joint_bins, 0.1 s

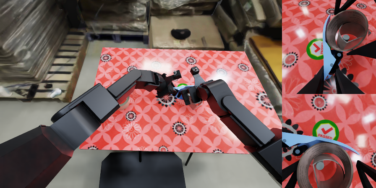R joints -8 32 31 -104 -20 -17 73, 502 -239 67, 44 -4 -90, 27 -95 18, 100. L joints 35 -1 -50 57 18 -45 -25, 529 -153 50, 6 -80 -60, -100 -7 -1, 19. Torso joints 47. Base. Camera 214 27 576, 49 -3 -87, -2 -100 2

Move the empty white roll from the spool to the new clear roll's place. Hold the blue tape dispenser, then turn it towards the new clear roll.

128 128 128 129 128 128 128 255 128 128 128 128 128 128 128 0 128 128 128 128
